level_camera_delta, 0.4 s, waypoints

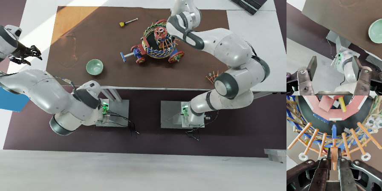R 211 914 652, 1 100 -2, 61 1 80, 13. L -627 775 408, 1 100 1, 88 -1 48, 66. Camera 1142, 0 97 25, 100 0 0

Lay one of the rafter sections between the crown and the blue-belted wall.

R502500502500500500488 L500500500500500500501
